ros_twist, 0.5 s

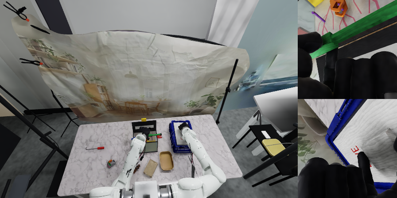R 558 -400 164, -1 -21 -98, -100 8 0, 49, tips -28 -123 202, -15 -183 198, -30 -137 94, -13 -136 82, 2 -128 80. L 501 -35 242, 0 -30 -95, 100 2 0, 17, tips -28 155 183, -18 167 177, -29 139 86, -18 136 76, 1 131 70. Camera -122 -17 1337, 70 -4 -71, -8 -100 -2

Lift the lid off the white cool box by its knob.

right_twist: {linear: {x: 0.001, y: 0.001, z: 0.016}, angular: {x: 0.00, y: 0.00, z: 0.00}}
right_gripper: {position: 0.026}
right_thumb: {thumb_x: 0.000, thumb_y: 0.000, thumb_z: 0.000}
right_index: {index_x: 0.000, index_y: 0.000, index_z: 0.000}
right_middle: {middle_x: 0.000, middle_y: 0.000, middle_z: 0.000}
right_ring: {ring_x: 0.000, ring_y: 0.000, ring_z: 0.000}
right_little: {little_x: 0.000, little_y: 0.000, little_z: 0.000}
left_twist: {linear: {x: 0.009, y: 0.008, z: 0.027}, angular: {x: 0.00, y: 0.01, z: 0.00}}
left_gripper: {position: 0.000}
left_thumb: {thumb_x: 0.000, thumb_y: 0.000, thumb_z: 0.000}
left_index: {index_x: 0.000, index_y: 0.000, index_z: 0.000}
left_middle: {middle_x: 0.000, middle_y: 0.000, middle_z: 0.000}
left_ring: {ring_x: 0.000, ring_y: 0.000, ring_z: 0.000}
left_little: {little_x: 0.000, little_y: 0.000, little_z: 0.000}
